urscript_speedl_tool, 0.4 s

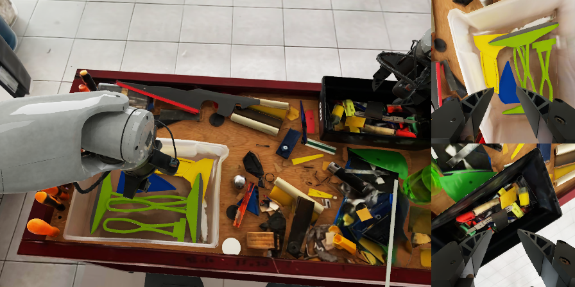R 408 618 428, -4 99 12, -78 -11 61, 51. L -146 651 238, 0 99 12, -25 12 -96, 52. Camera 745, 0 90 43, 100 0 0

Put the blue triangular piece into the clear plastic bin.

halt
